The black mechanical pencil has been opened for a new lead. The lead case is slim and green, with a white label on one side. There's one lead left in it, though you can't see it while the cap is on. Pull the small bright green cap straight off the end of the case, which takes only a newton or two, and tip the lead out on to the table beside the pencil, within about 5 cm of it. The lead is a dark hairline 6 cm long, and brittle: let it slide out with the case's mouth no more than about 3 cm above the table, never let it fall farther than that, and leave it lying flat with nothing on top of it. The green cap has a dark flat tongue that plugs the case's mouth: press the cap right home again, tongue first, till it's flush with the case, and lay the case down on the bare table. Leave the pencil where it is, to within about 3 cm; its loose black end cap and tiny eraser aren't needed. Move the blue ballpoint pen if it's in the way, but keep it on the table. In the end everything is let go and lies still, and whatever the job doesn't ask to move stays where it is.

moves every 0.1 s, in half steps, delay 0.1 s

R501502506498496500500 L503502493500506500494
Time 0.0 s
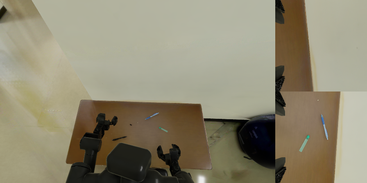C561 R547801307491558581599501510082e556730177 L440798366517557580598499480082e417760233

R504506511496490497500 L507504485500510500494
R511508527495480495493e583518536 L512508470500522500488
R515512538493472495493e603524555 L519508457500532500490e419472478
R524514545494468491490 L516514448500536502487e411466477
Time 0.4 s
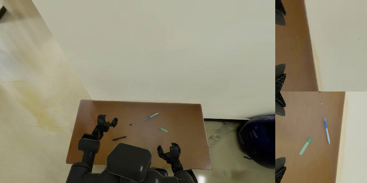C561 R547803309483562577598501521080e565732181 L443799362527557578595498469075e412758231

R520516545492468490492 L521514445500538502491
R522518545492468490492 L524518441500538502488
R519518547491466492494 L521518443500538502491
R522518545491466492493 L521520443500536502487
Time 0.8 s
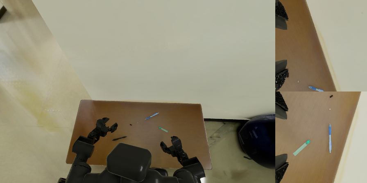C561 R550807317469568567590498544070e582737196 L447801351547556568583499444062e397751228

R522518545492466490495 L519518445500536502491
R520520545489468492493 L521520443498538502488
R518520544489468492495 L519518445500538502491
R520520545491468492493 L521516445500538502488
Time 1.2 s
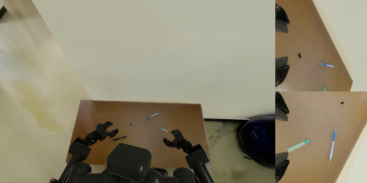C561 R553811325458574552576497565063e595737214 L452803340563556553565499424049e388745227

R520520545491466492494 L521518443500538502491
R518520542491470492494 L519516447500536502488
R515516538493474493500 L517514454500532502491
R510512524493482495500 L512510468500524500494
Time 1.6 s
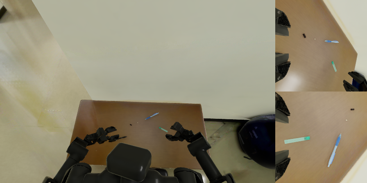C561 R556815333452580537559499581056e602735230 L457806329574557535543500410036e382741230

R509508518496490497500 L509508475500518500494
R504504511498494498500 L509508477500516502500
R505504507498494498500 L508506479500514500500
R503502507 L507504485500512500500
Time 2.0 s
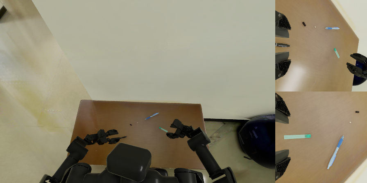C561 R557816336451582530552500585055e603735237 L459808323578557525530499405029e380740233

R505502507500496500500 L505504487500510500500
L504502491502508500500
L502504488500508500500
L505504487500510500500
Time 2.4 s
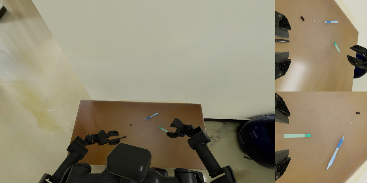C561 R558816336450582529550500586055e603735239 L460808321580557519524500403029e379740234

L504504489500508502500
L503502494
hold
hold
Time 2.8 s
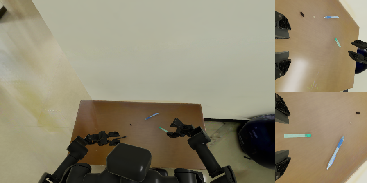C561 R558816337450582529550500586055e603735239 L460809319580558516520500402029e379740235

hold
hold
R496508501498500500480
R491516502498500500480
R483530505500500500469
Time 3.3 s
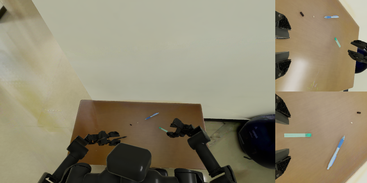C561 R558817337450582529550500586046e602736240 L461809319580558516520500402029e379740235

R480538506500498500479
R483530505500498500487
R489524506500500500494
R491522506
